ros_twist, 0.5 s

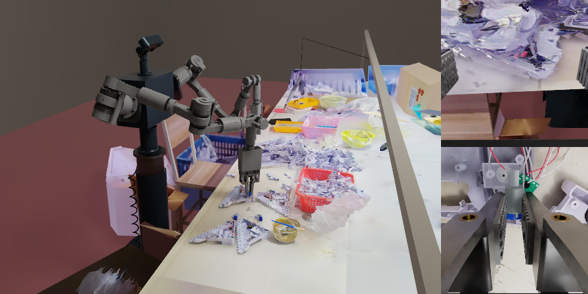R 496 -103 50, 0 0 -100, 76 64 0, 11. L 381 436 113, 2 2 -100, -1 -100 -2, 81. Camera 932 -1679 848, -32 88 -34, 94 34 0

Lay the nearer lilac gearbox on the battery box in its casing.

right_twist: {linear: {x: 0.000, y: 0.000, z: -0.005}, angular: {x: 0.01, y: -0.01, z: 0.00}}
right_gripper: {position: 0.008}
left_twist: {linear: {x: 0.000, y: 0.000, z: 0.000}, angular: {x: 0.00, y: 0.00, z: 0.00}}
left_gripper: {position: 0.081}
